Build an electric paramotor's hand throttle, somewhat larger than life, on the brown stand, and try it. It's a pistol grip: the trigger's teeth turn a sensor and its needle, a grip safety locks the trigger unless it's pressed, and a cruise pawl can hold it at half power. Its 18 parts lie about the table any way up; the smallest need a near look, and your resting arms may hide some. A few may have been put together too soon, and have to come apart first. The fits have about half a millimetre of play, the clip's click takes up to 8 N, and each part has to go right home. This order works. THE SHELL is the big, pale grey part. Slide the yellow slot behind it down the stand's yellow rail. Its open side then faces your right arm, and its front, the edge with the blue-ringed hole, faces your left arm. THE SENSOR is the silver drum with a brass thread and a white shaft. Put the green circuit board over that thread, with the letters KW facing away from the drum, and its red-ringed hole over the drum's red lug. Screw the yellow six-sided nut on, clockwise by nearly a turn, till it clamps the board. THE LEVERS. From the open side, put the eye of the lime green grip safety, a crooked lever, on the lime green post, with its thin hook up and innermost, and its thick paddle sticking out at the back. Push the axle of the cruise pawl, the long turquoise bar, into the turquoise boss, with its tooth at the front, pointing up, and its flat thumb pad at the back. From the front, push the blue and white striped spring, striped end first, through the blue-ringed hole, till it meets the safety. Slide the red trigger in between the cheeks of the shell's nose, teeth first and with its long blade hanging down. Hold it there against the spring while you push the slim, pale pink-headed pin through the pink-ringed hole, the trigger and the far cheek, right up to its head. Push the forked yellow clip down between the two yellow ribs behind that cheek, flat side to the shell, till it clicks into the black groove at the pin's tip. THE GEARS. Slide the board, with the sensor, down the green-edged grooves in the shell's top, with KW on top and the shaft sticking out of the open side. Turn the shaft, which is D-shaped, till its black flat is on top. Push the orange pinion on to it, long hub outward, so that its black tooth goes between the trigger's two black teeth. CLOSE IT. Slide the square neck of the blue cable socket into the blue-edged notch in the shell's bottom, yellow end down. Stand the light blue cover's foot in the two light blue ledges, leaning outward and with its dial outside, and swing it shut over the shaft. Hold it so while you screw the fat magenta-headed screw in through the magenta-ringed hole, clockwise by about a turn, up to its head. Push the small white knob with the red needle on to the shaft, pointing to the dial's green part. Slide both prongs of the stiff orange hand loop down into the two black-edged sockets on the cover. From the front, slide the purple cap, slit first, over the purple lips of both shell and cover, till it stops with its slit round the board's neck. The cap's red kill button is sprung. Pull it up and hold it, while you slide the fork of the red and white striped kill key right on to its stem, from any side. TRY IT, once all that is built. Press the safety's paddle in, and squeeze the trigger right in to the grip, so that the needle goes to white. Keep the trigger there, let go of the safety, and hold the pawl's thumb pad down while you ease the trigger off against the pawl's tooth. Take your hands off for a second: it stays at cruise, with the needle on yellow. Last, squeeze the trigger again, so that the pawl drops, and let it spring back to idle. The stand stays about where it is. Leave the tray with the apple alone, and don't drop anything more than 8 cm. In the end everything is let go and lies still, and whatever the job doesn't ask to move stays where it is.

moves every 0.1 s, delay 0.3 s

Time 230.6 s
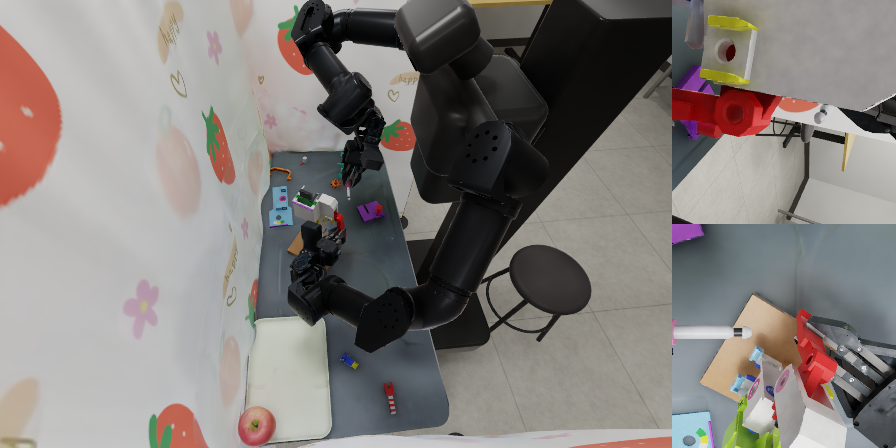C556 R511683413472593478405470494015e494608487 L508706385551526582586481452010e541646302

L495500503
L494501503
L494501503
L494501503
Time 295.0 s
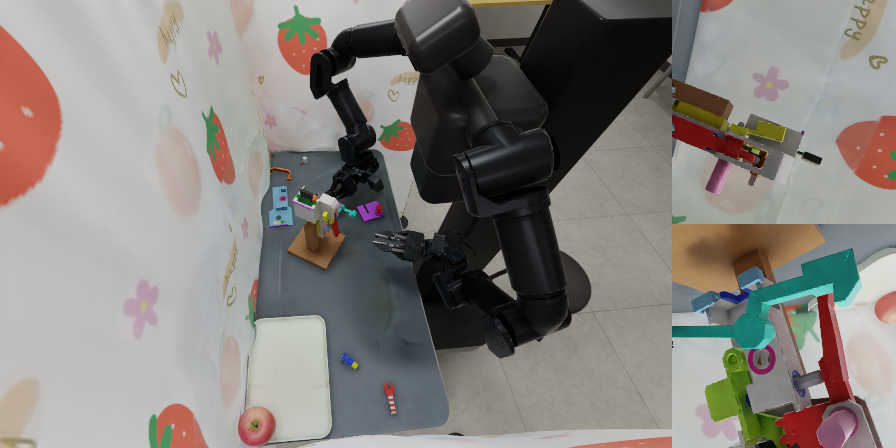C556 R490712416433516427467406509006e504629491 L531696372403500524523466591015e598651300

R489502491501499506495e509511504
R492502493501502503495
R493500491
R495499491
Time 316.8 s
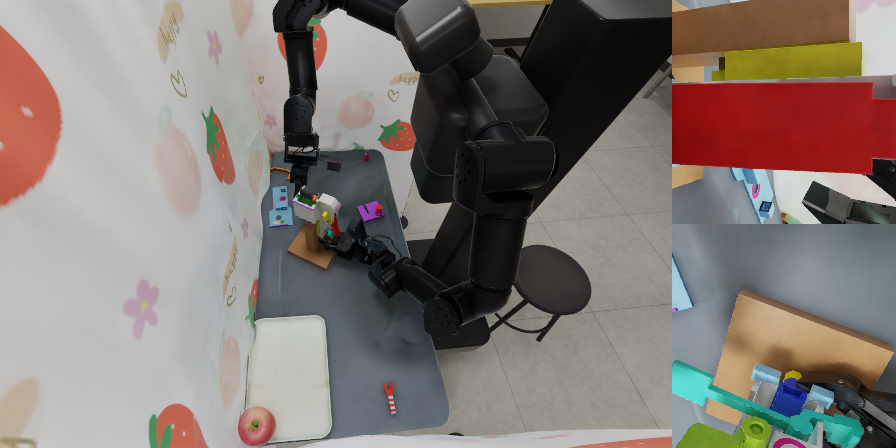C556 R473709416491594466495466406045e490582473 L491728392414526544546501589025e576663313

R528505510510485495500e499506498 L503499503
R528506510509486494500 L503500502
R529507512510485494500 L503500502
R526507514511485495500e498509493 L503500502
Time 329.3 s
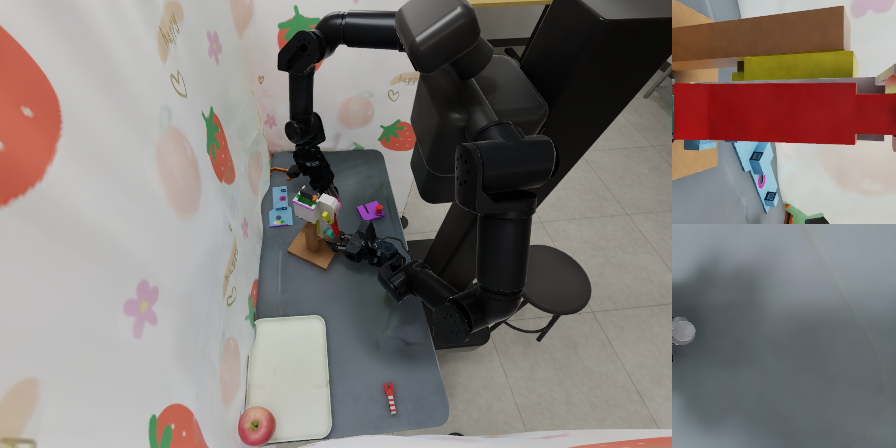C556 R501736439542589481541500591023e491610476 L497726390414527544546501589025e579661309

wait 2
R500500501500500500530
R500500501500500500530
R493487503500502500525
R485474505500505500508
R481478504501512500500
R484487501502517500500
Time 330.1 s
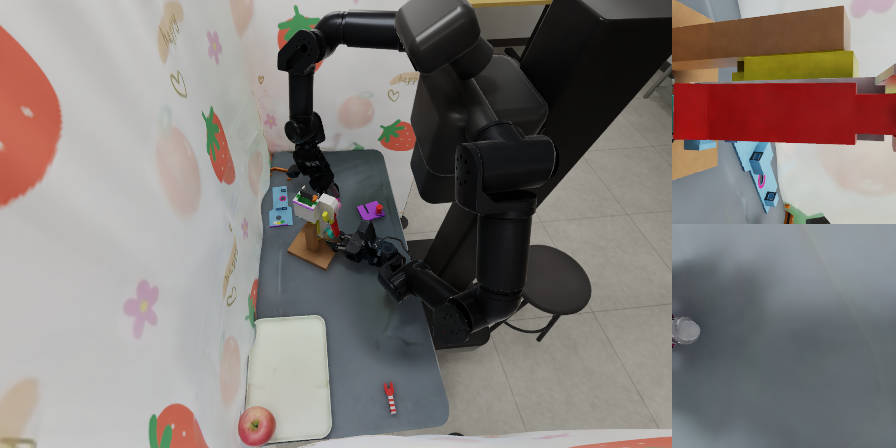C556 R501735439542589481541500591047e491609476 L497726390414527544546501589025e579661309

R489493501502518500500
R489494500502518500500
R488495500502518500500
R488495499501518500500
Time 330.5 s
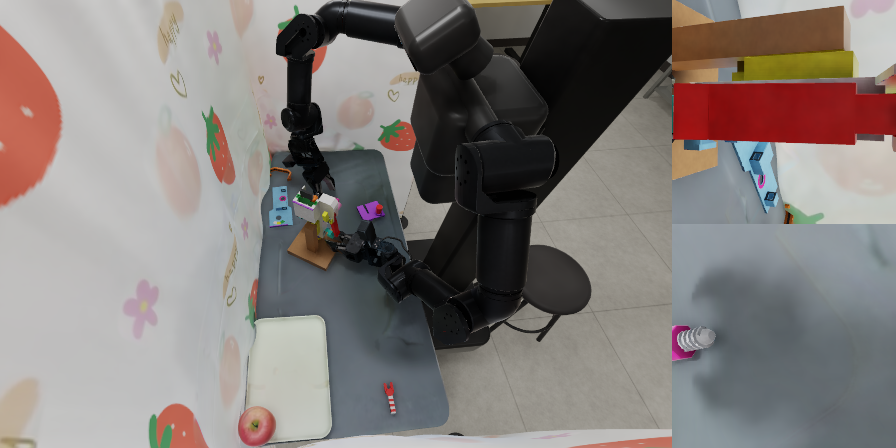C556 R495728439539589475557498582052e491603481 L497726390414527544546501589025e579661309

R487495498501519500500
R487495498502519500500
R487496497502518500500
R487496497501518500500
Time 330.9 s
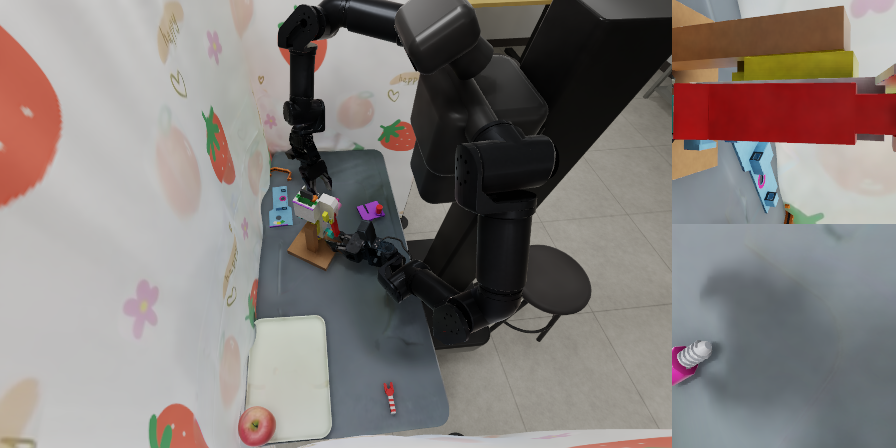C556 R490726439531590469577495564052e492600485 L497726390414527544546501589025e579661309

R487496497501518500500
R487496497502518500500
R487496496502518500500
R487496497501518500500
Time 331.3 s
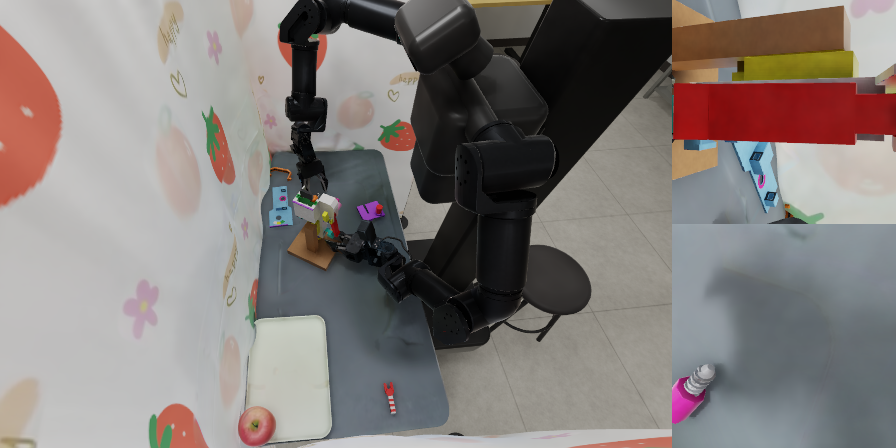C556 R485725438522591464591493540052e493598488 L497726390414527544546501589025e579661309

R487497497501518500500
R487497497502518500500
R487497496502518500500
R486497497501518501500
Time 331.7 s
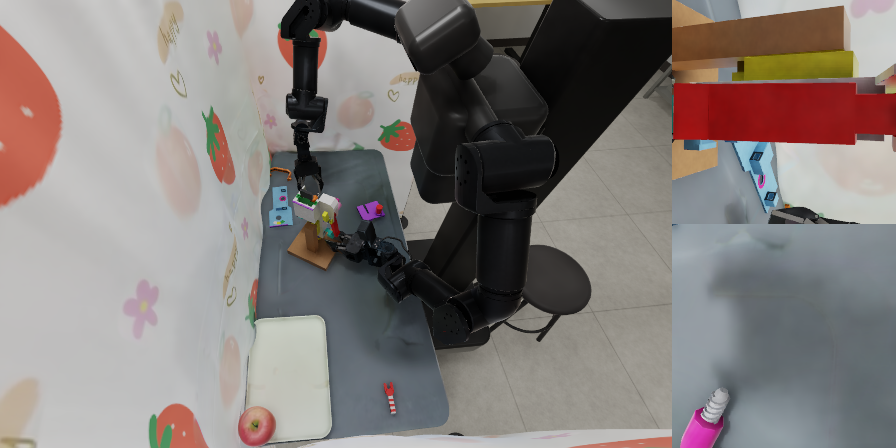C556 R479724437513592462599492514052e494597490 L497726390414527544546501589025e579661309

R487497497501518500500
R488498497502518499500e498498496
R488498496502518500500e497498494
R486498497502517501500
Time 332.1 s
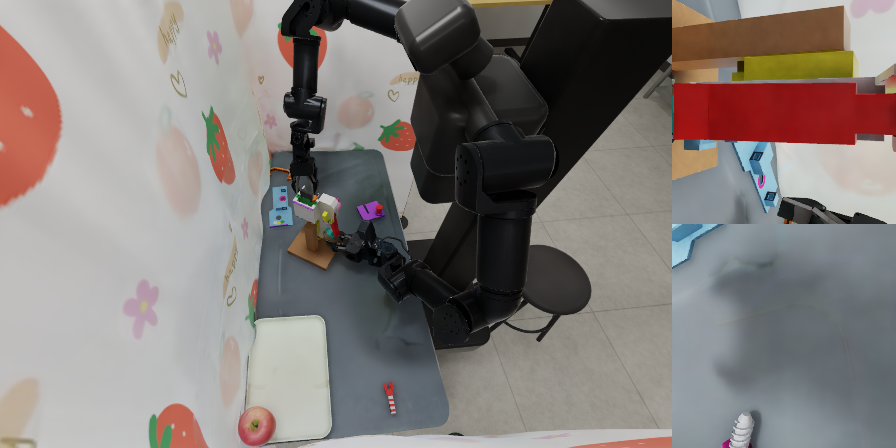C556 R474723436502593463599492487052e494597491 L497726390414527544546501589025e579661309

R487498497502517500500
R487498497502518500500
R487499497502518500500
R488499497501518500500
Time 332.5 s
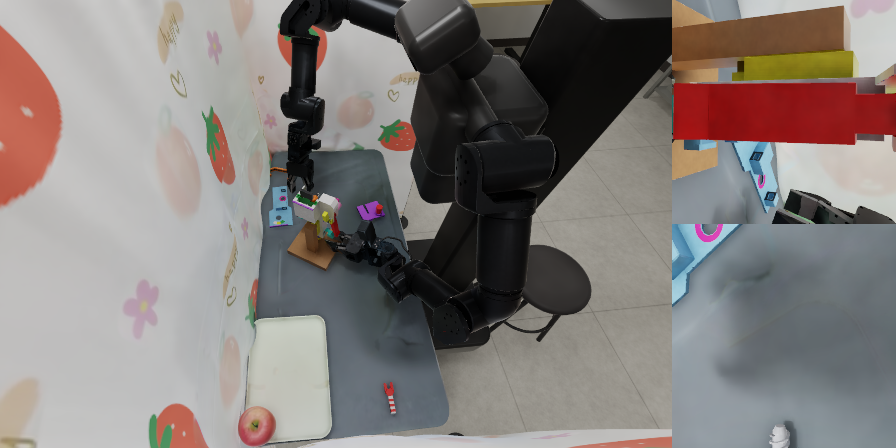C556 R469722435493594467591493460052e494596490 L497726390414527544546501589025e579661309

R488499497501518500500
R488499498502518499500e497501494
R487499498502518500500e497501493
R486498497502517501500
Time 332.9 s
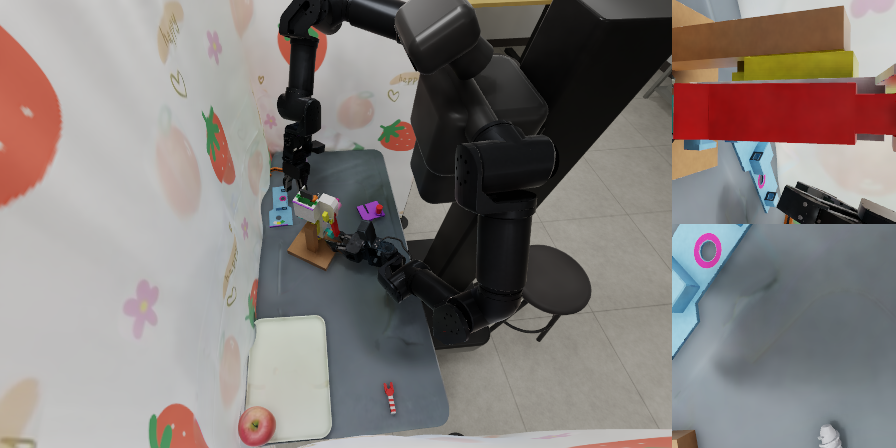C556 R463721434485595472578494437052e494598490 L497726390414527544546501589025e579661309

R487499497502517500500
R487499496502518500500
R487500496501518500500
R488500496501518500500
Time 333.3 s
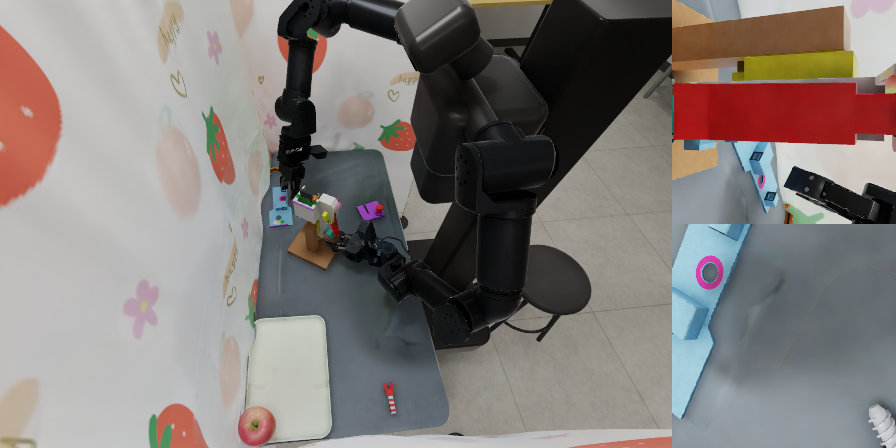C556 R458721434479596481558496418052e493599488 L497726390414527544546501589025e579661309

R492505498502518500500
R495510498501518500500
R499514499501512499500
R500513499501505499500e497507490
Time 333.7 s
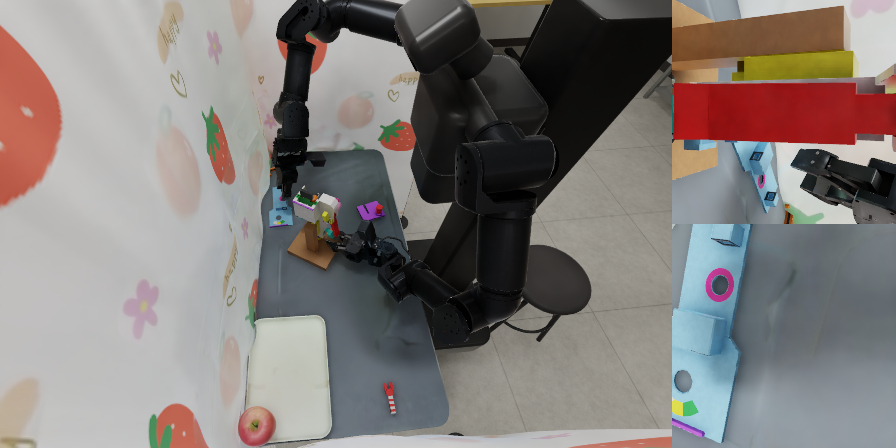C556 R453720433474596490534499406052e492601486 L497726390414527544546501589025e579661309

R499510499500503500500e497504490
R498508500500502500500
R497508501501503500500
R499509500
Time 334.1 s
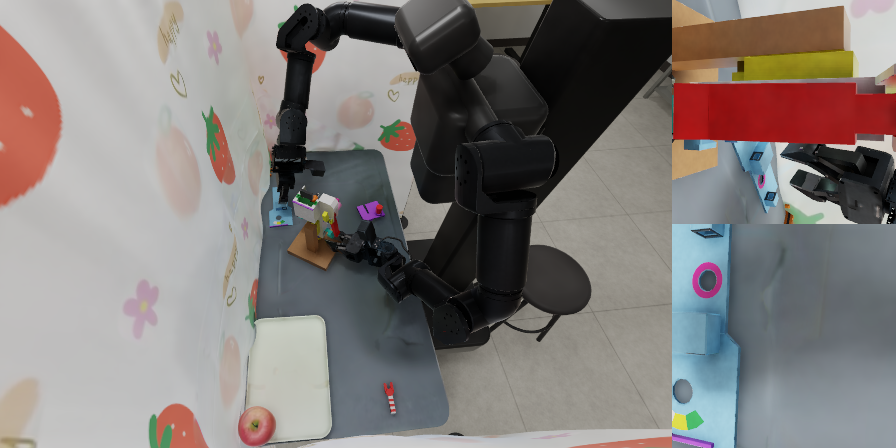C556 R452725433474596495519500402052e492605483 L497726390414527544546501589025e579661309

R499509499500502500500
R499505500
R500502500
hold
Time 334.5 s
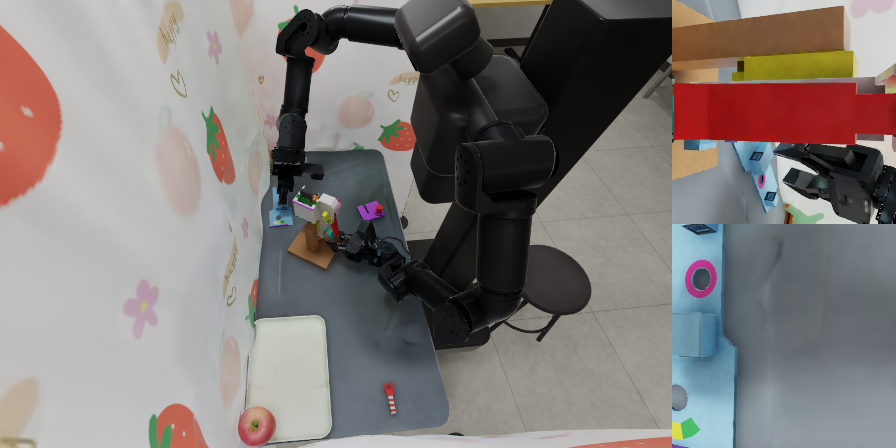C556 R451728433474596496516500401052e491607481 L497726390414527544546501589025e579661309

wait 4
R498507500
R496512499
R499510499
R500508499
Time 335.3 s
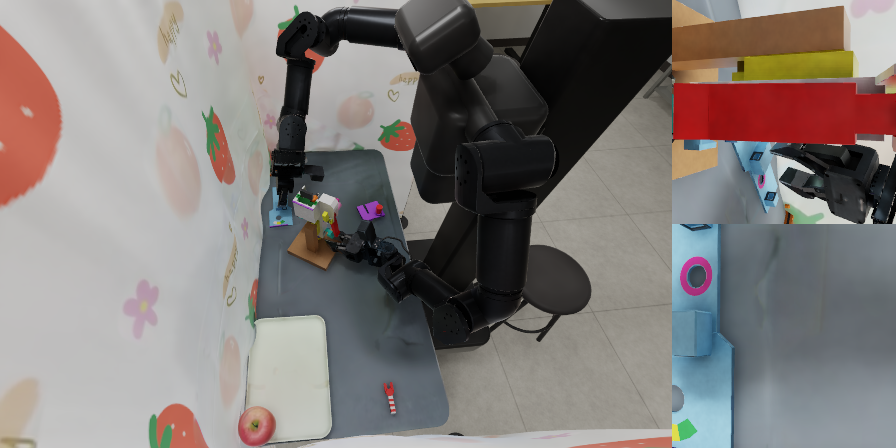C556 R450729433473596496515500401052e492608480 L497726390414527544546501589025e579661309

R499508500
R499509500
R500508500
R500507500
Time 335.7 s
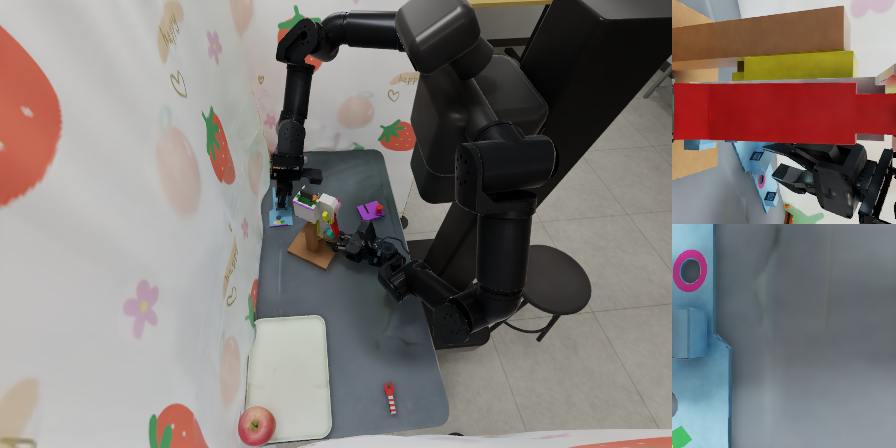C556 R449732432473596496515500401052e491611478 L497726390414527544546501589025e579661309

R500508500
R500507500
R501505500
R501502500
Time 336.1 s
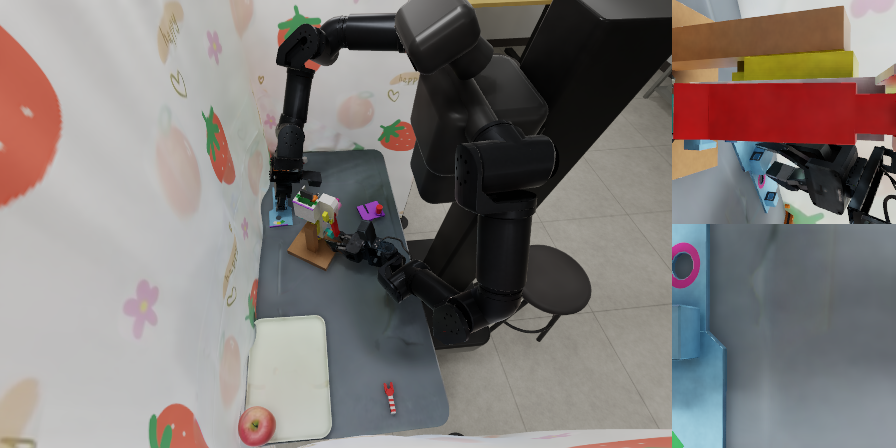C556 R448735432473596496515500401052e492613476 L497726390414527544546501589025e579661309

hold
hold
hold
R501500501501500499460
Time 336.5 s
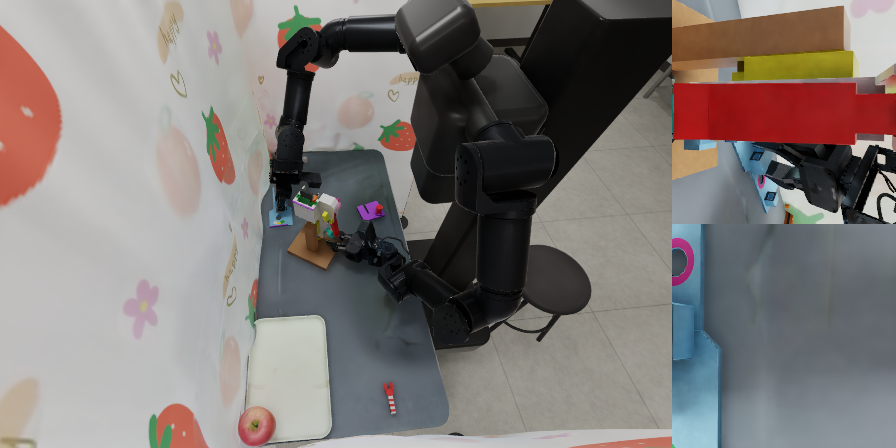C556 R448736432473596496515500401052e492614475 L497726390414527544546501589025e579661309

R501500501501500500460
R499500500500500500461
R500501501500500500472
R500500502500501500472
R501500501500500500472
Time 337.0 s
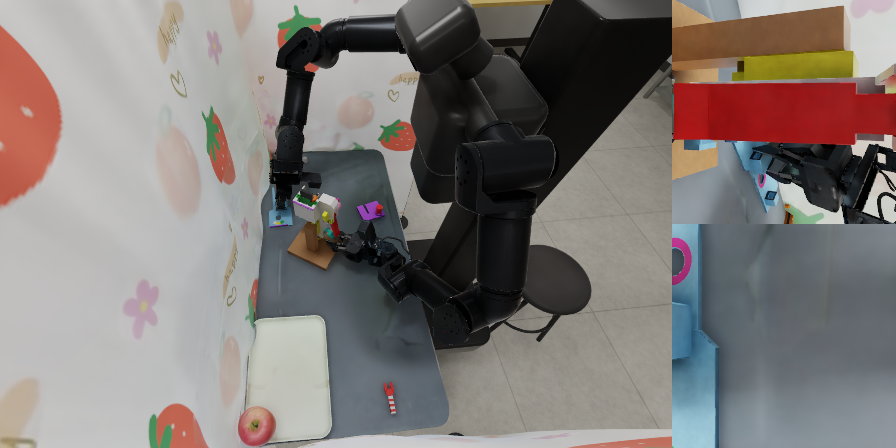C556 R448736432474596496515500401030e492614475 L497726390414527544546501589025e579661309

hold
hold
hold
hold
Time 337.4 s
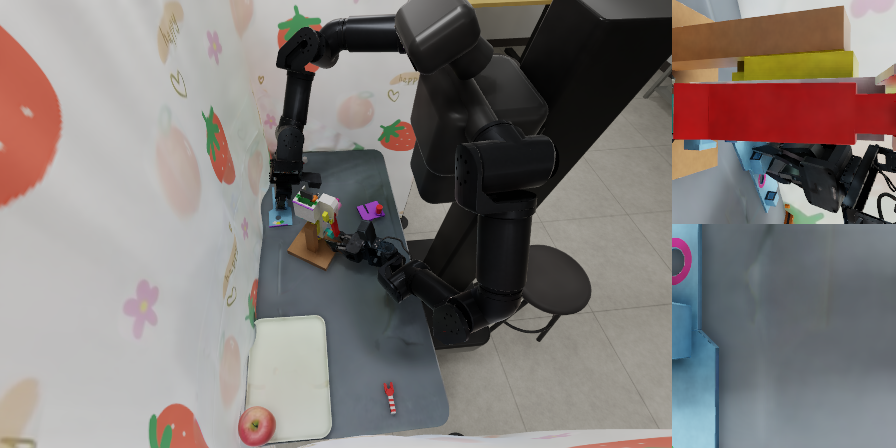C556 R448736432474596496515500401030e491614474 L497726390414527544546501589025e579661309

Re495491489
Re491483476
Re491481469
Re493483467
Re495485466
Re497487464
Re499490463
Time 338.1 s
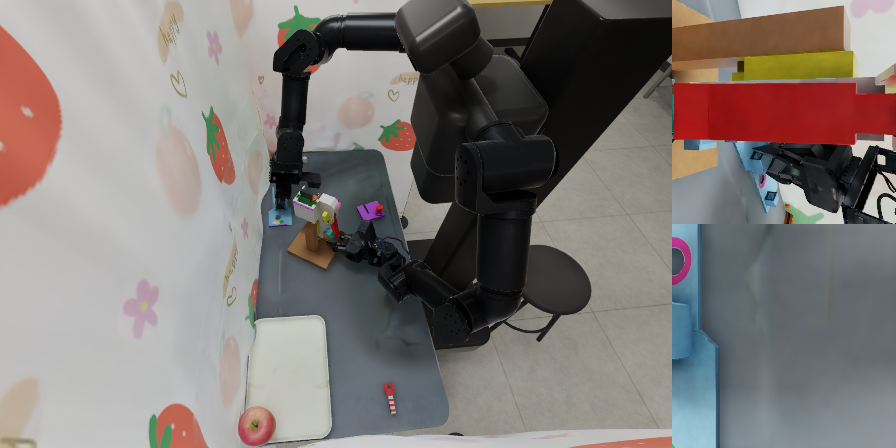C556 R448736432474596496514499401030e489608466 L497726390414527544546501589025e579661309

hold
hold
hold
hold
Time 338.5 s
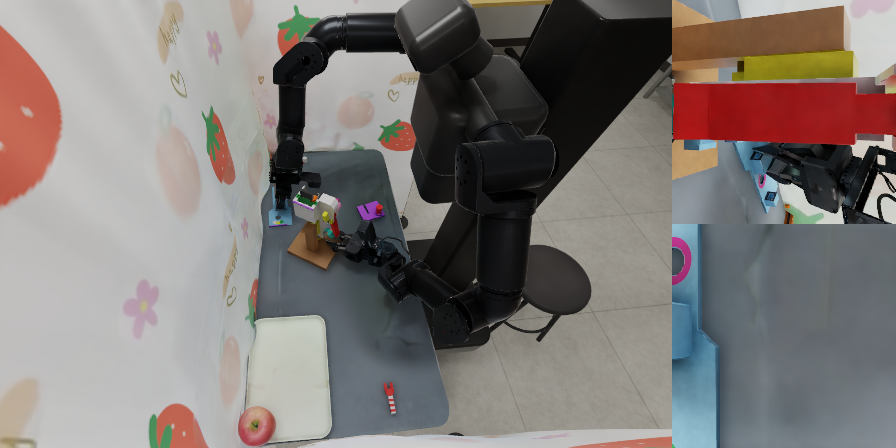C556 R448736432474596496514500401030e488604454 L497726390414527544546501589025e579661309

hold
hold
hold
R502481504
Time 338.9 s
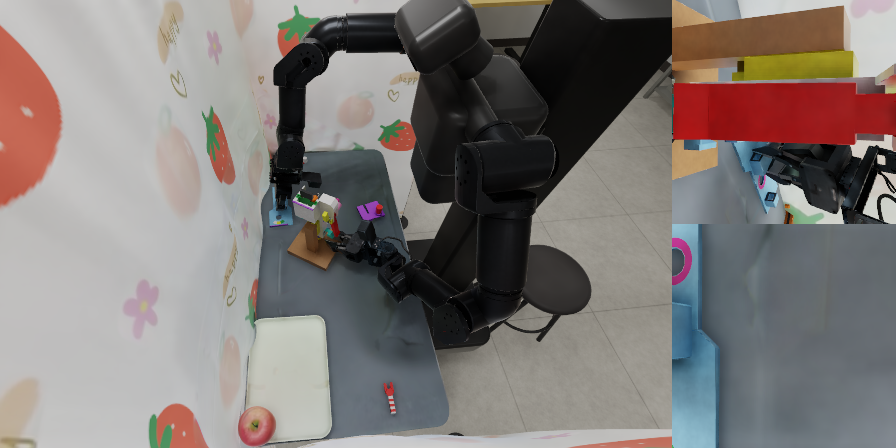C556 R448736432474596496515500401030e488603453 L497726390414527544546501589025e579661309

R505462508
R504461516
R507470523e501472536
R512481524e502483541
R513484523
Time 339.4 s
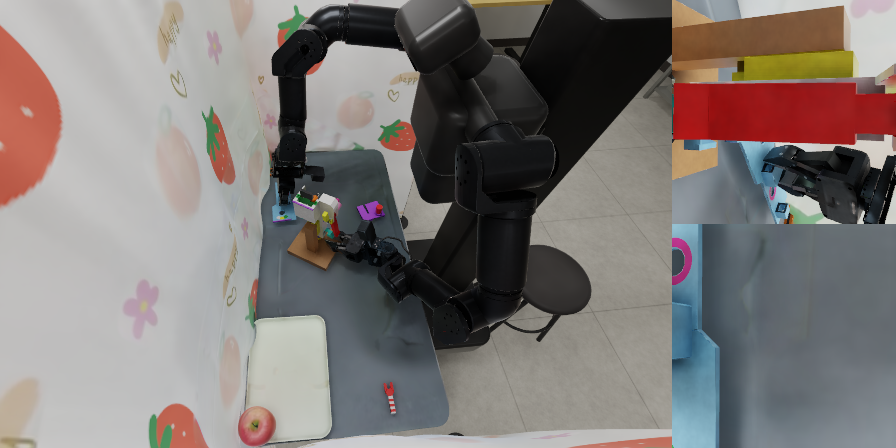C556 R452729434475597496516500401030e487596456 L497726390414527544546501589025e579661309

R515485524
R515487526e507488533
R514488528503504504490e509493537
R516488528504509508490
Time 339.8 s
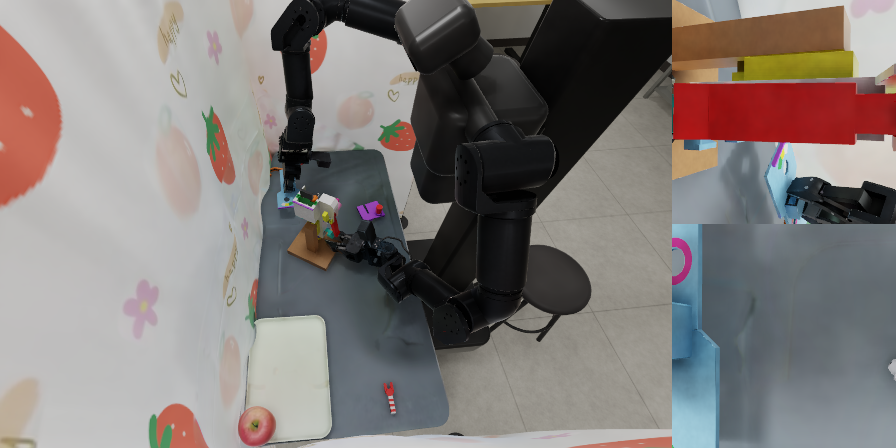C556 R458722443474597496516500401030e488588469 L497726390414527544546501589025e579661309

R518491523503507507490
R519491525504507506490
R519489529506509509490e509505526
R518492525505508507490e510509527
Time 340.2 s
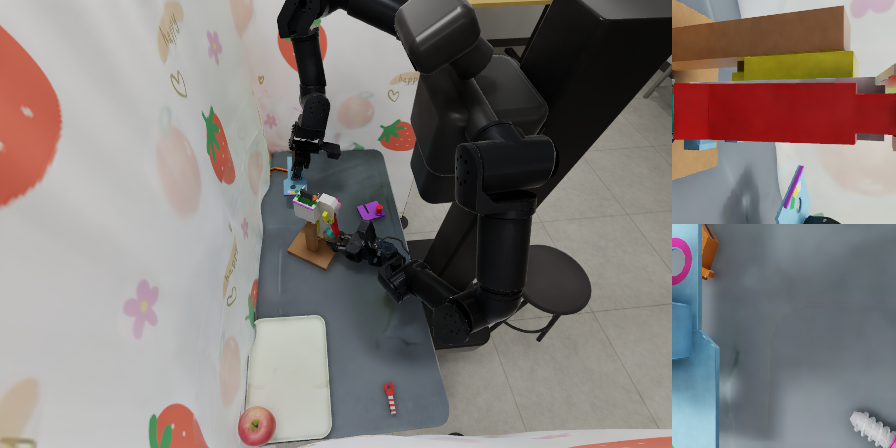C556 R464717454467594502510505401030e491585482 L497726390414527544546501589025e579661309

R523495527504510506490
R522492529506510509490
R523495526505508506490
R525497525505507506490e506518514
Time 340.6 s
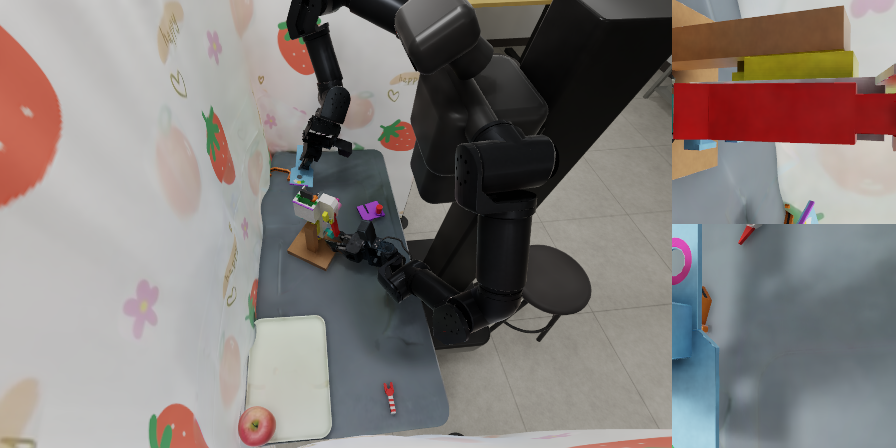C556 R470713464456589513497513401030e494587490 L497726390414527544546501589025e579661309

R523495525506508507490e507523515
R526500525505508505490
R516501515504504503490
R516504509504503502490
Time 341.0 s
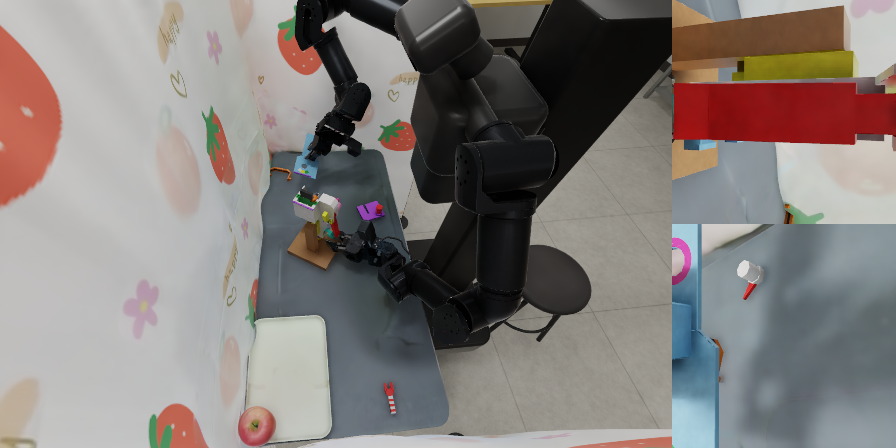C556 R477708473446581524484518403030e496593494 L497726390414527544546501589025e579661309

R514502504503503503490e505521505
R516505505503503502490e507521508
R512505506502504502490
R510504503502502502490
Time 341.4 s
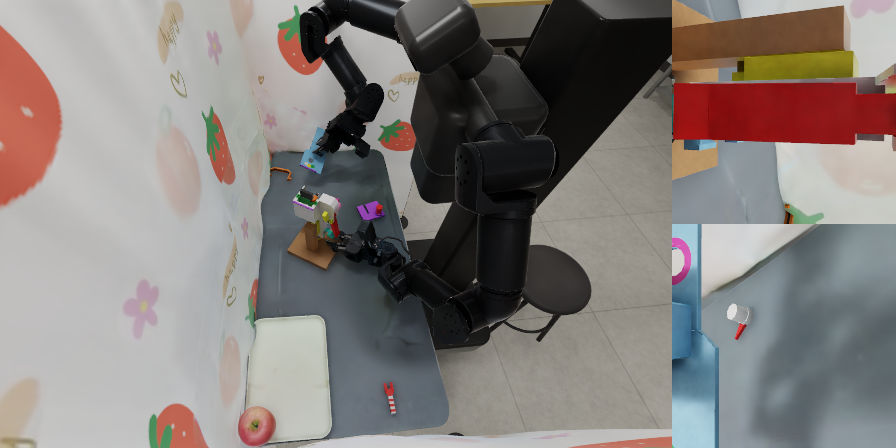C556 R484708478443576532475521406030e497601496 L497726390414527544546501589025e579661309

R508503502502501502490
R508504502502501501490e511512512
R508503503502501501490e515512519
R507503506501503502490
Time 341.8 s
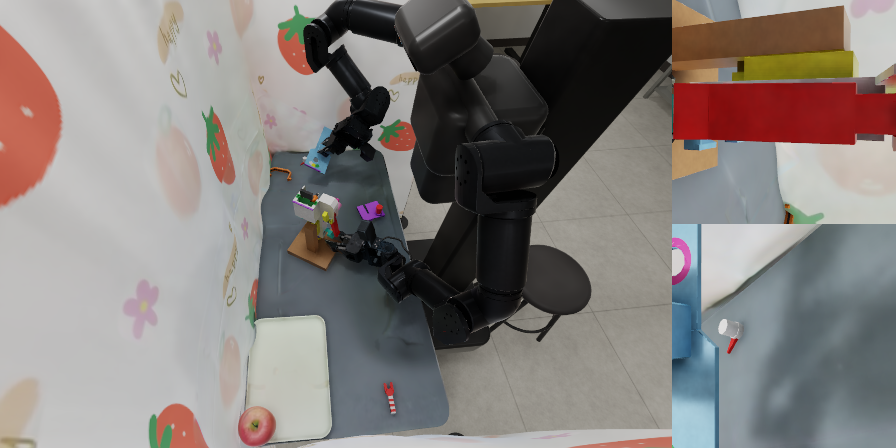C556 R488708479442573537469523408030e499608498 L497726390414527544546501589025e579661309

R504503502
R502503501e502502502
Re501500502
hold
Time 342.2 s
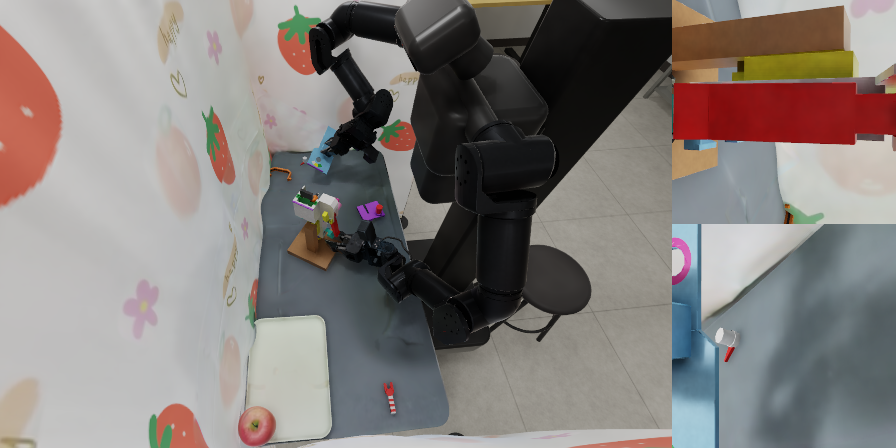C556 R491709480441570540467523409030e503612501 L497726390414527544546501589025e579661309

hold
hold
hold
hold
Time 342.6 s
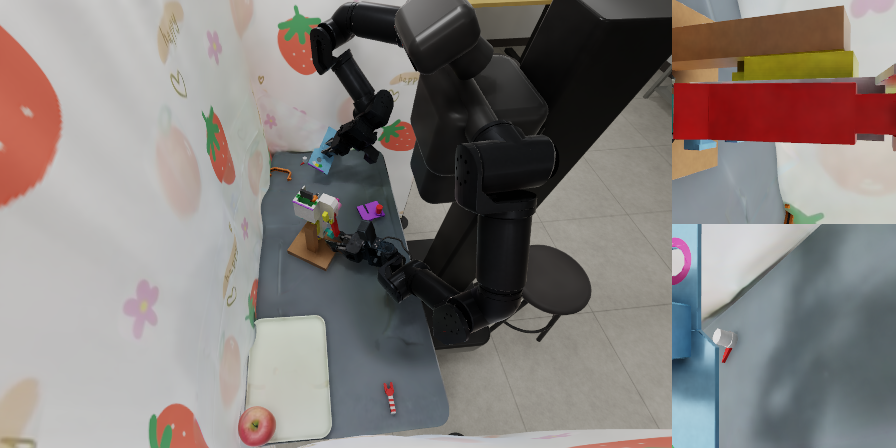C556 R491709480441570540466523409030e503613502 L497726390414527544546501589025e579661309

hold
hold
R506504486499494497490 L504500494505502496491
R513508473499489494490 L508501488510503491491
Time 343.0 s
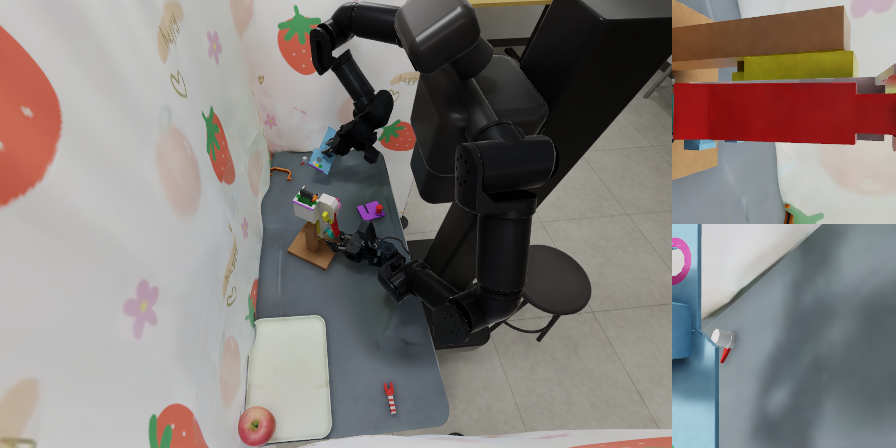C556 R491710480441570540467524409030e503613502 L497726390414527544546501589025e580661308

R514507476499491495490e505507503 L508501486507503492494
R514508476498490495490e508507508 L508500488507503493500
R516509474498489493490 L509500487510503491500
R514507476499491494490 L508501487508503492500
R513504473499490495490e501504499 L507500487508503492500
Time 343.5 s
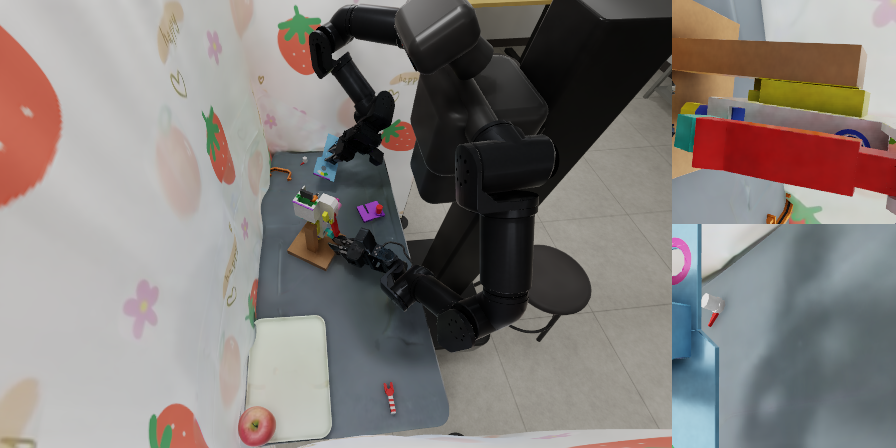C556 R495712471441574531481524405030e502614500 L500727387419530551549485586017e580658304

R514503468498488493490e501502500 L508500486510504491500
R512501473498491494490 L507500487507503493500
R510497472498490495490 L507500487507502493500
R511495467498487494490e493495492 L510499488510504491500
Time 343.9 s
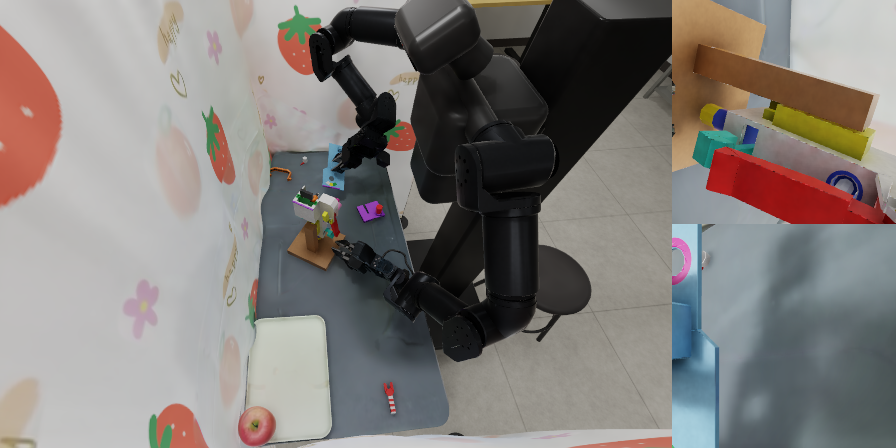C556 R501715460444580521498524403030e502616499 L503727382427532560550467580017e581654299

R508494472498490495490e496496496 L508501487507503492500
R506493472498491495490 L508498488507503492500
R509491468498488494490 L510495489510504491500
R506491471498489496490 L507497488507503493500
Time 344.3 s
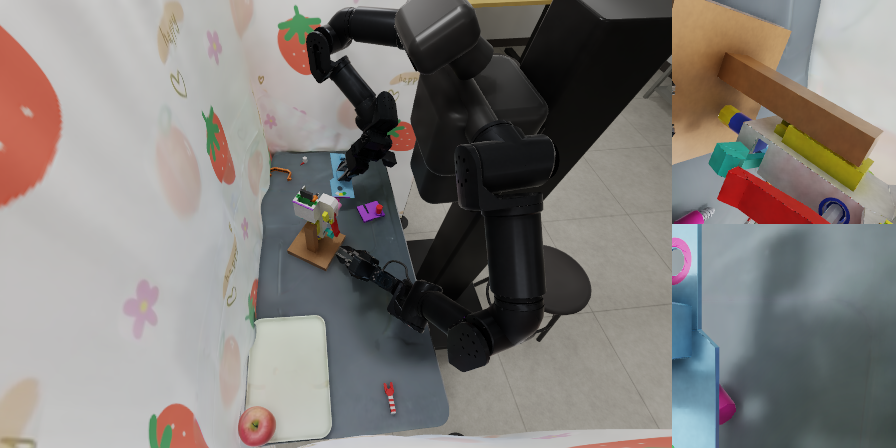C556 R506714449448585511515521403030e500615496 L507727378433532567549451572017e582650295

R506490472499489495490 L508495491507503493500
R508489467498487494490 L510491492510504491500
R504488470497490496490e492489487 L508493492508503492500
R505489472498490496490 L506491495507503493500
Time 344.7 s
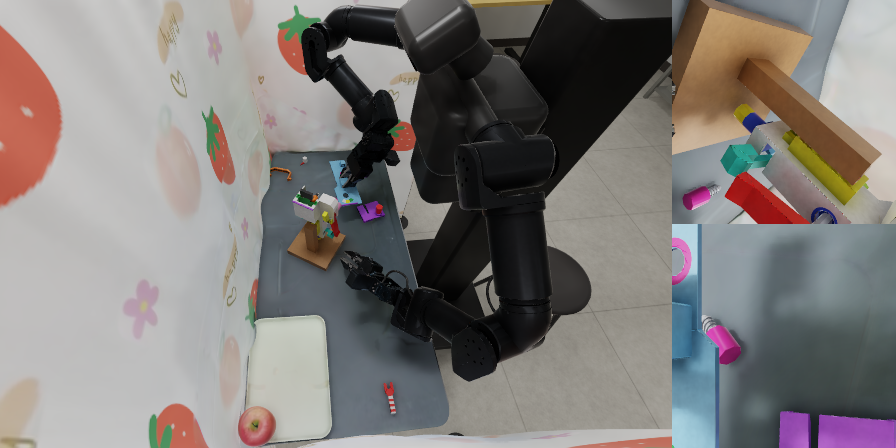C556 R509712438455589502531518406030e497611491 L511726374441531574545437563017e581646291

R508489468498487494490 L509487498510504491500
R506489471498489496490 L506489496508503493500
R504489471498490496490 L505488498507503493500
R509489467498488494490 L507485501509504491500
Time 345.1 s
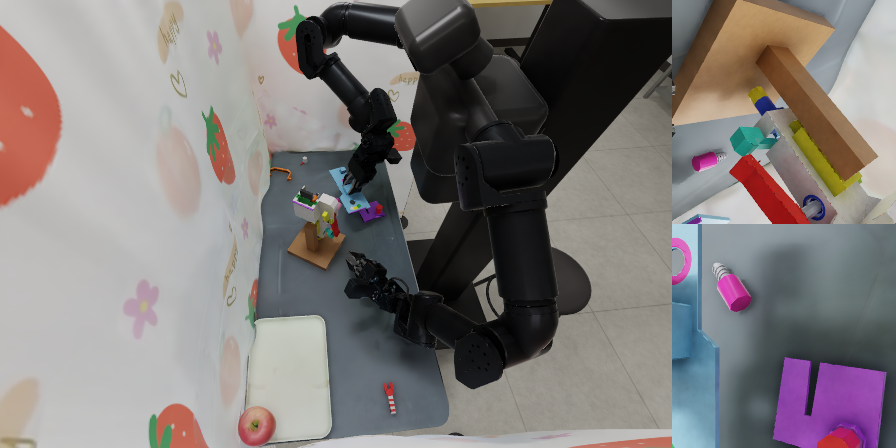C556 R513708427463593494546512412030e493607485 L516722372449528581539423551017e581642287

R505489471498489496490 L504487501508503493500e501494496
R504489472498489496490 L504488501508503493500e501496497
R507488468499488494490 L506486503510503490500
R504489471498490496490 L505489502508503492500
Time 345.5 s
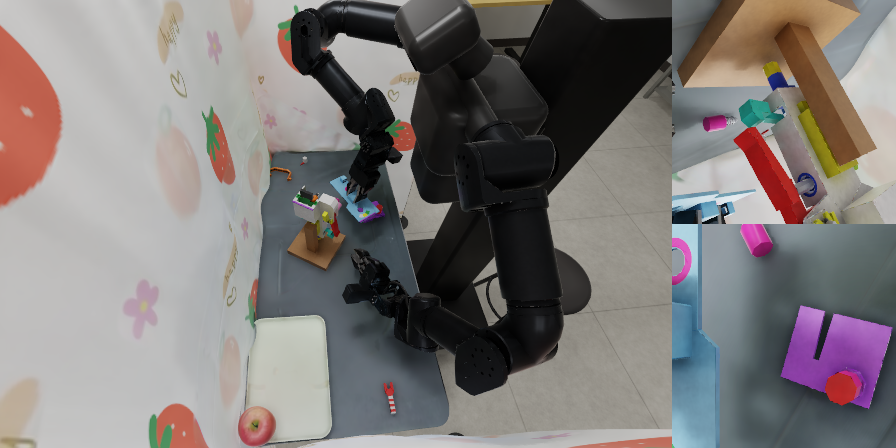C556 R517704415473595487560506421030e490601477 L519717372456523587531413538017e580639285

R500493484498495500490 L504486503509504492500
R499498497 L506483505512504489500
L505482506512504489500
Re501505506 L505484506511505490500
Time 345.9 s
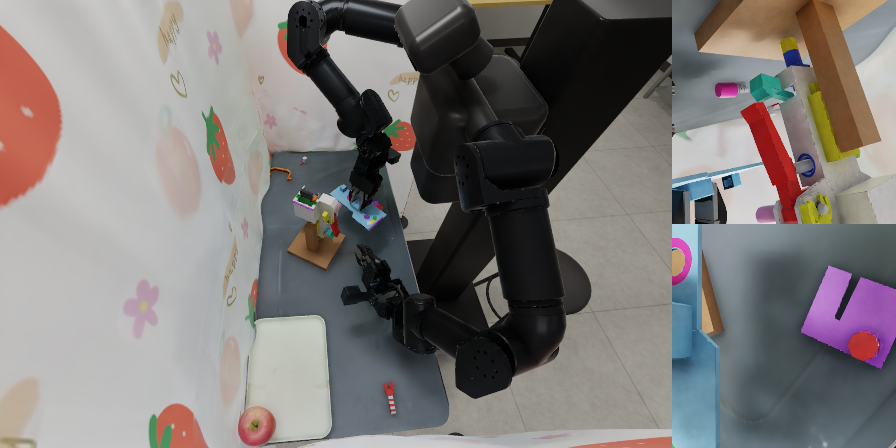C556 R519701405481597482571500430030e488596470 L522712374463516591520405525017e579637284

Re501506507 L503489504507503494500
L499495505504501497500
L500496508503501497500
L499497508503501497500
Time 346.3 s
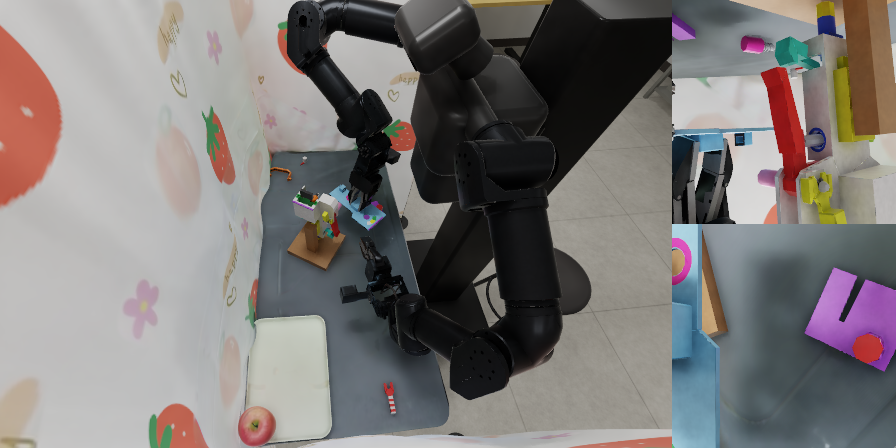C556 R519700405481596482572501430030e488596470 L525705377470505595506400508017e577637283

L498497507502501498500
L498497507502501498500
L499497507502501498500
Re501505505 L499498507502501498500
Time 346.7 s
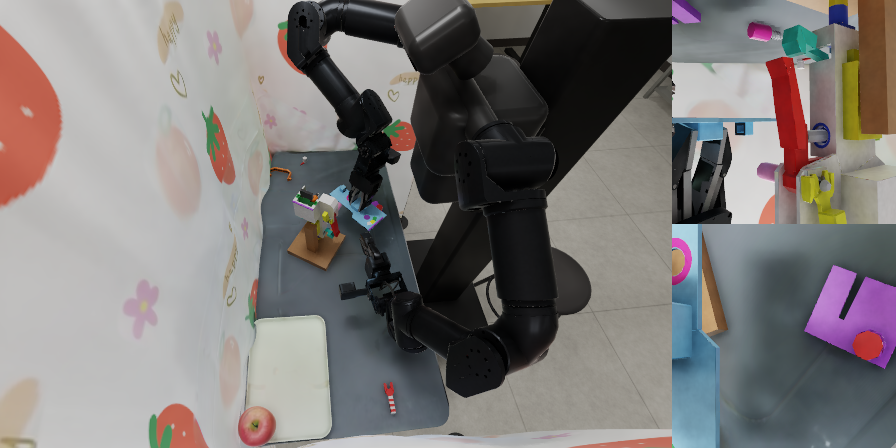C556 R519700405481596481571500430030e488597471 L525704380471502596502400503017e576639284

Re501505505 L499500504
L499500501
L499501499
hold
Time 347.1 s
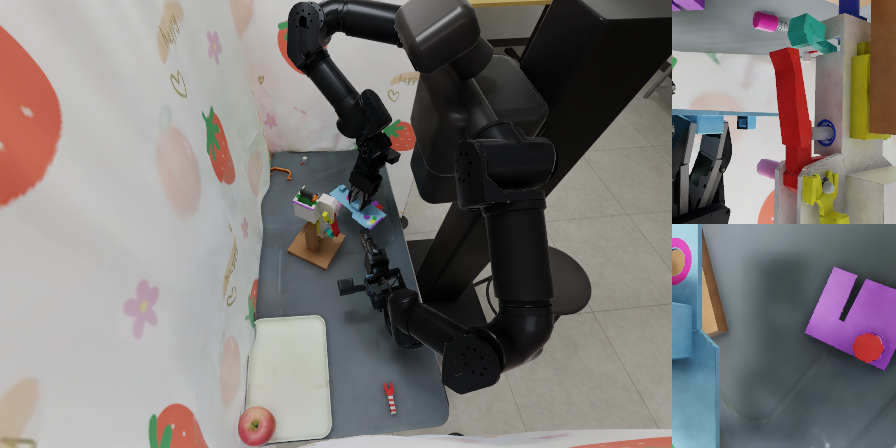C556 R519700405481596481572501430030e488598472 L524703383473500596499400500017e575640285

L496499507
L494498514500500501500
L495497512
L496498510
L497499509
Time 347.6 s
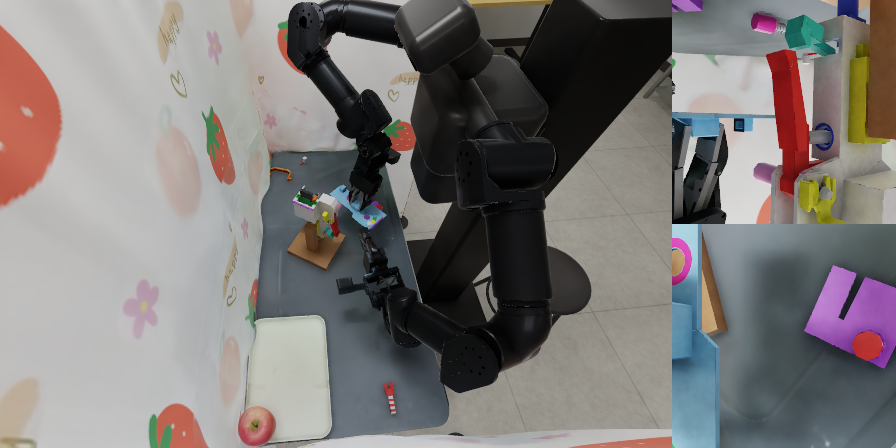C556 R519700405481596481571501430030e488598472 L524703384473501596499400500017e575641286

L497499510
L497499508
L498499506
L498500505
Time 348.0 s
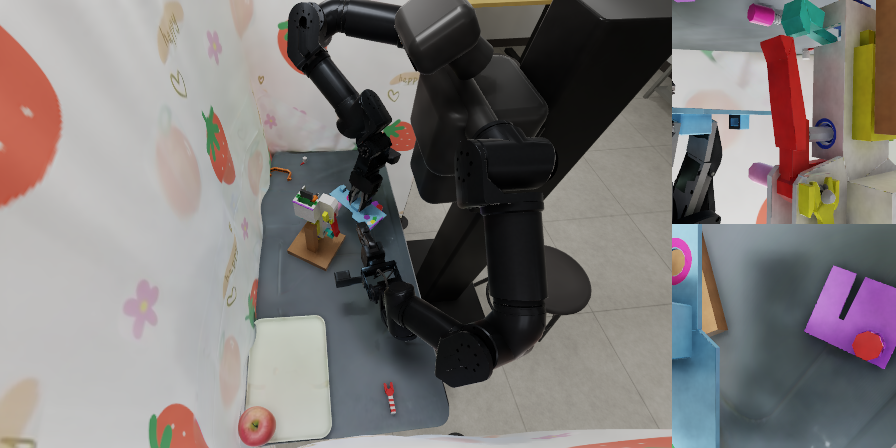C556 R519700405481596481571501430030e488598472 L522702388473500596500400500017e574643288

L497500507
L497499508
L498500504
hold
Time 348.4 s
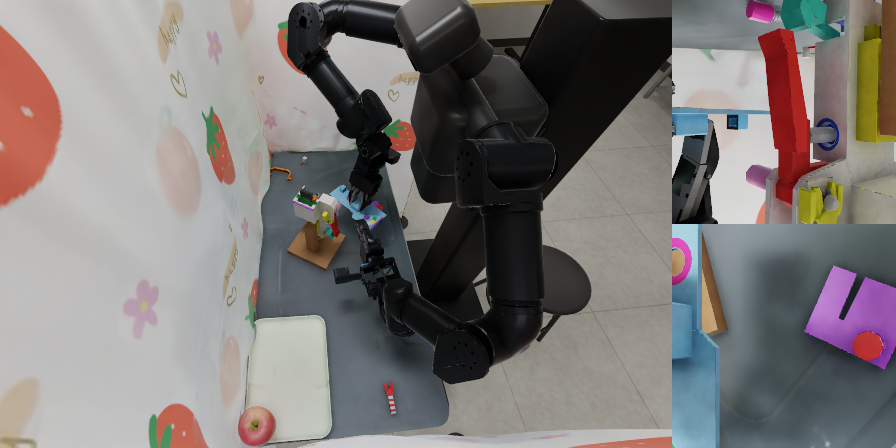C556 R519700405481596481571501430030e488598472 L522702391473500596500400500017e574644289

hold
hold
hold
L499500500500500500483
